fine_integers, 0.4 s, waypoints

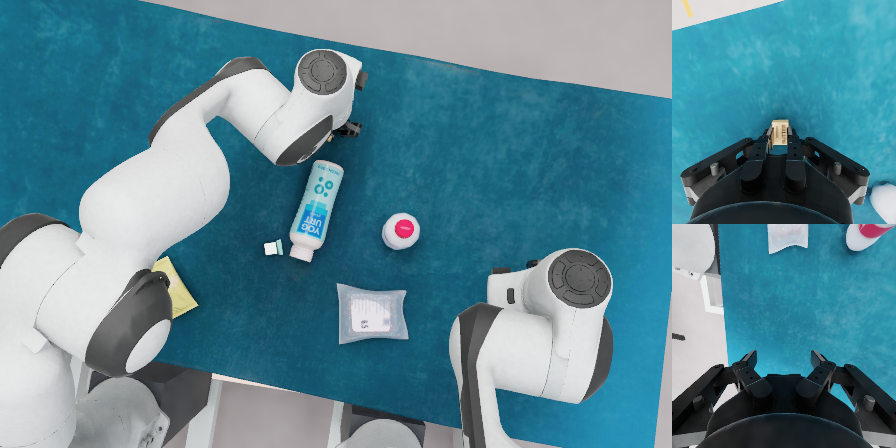R 311 -440 170, -14 -16 -98, 98 13 -16, 84. L 598 -53 24, 0 0 -100, -24 -97 0, 19. Camera 317 -118 1198, 9 2 -100, 15 -99 0
31125,-43951,16957,20402,23647,-3386,8435,59791,-5274,2429,31177,-3799,79,1912

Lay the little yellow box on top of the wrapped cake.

31129,-43899,16937,20428,23649,-3349,8452,59664,-5217,6619,31173,-3795,49,44
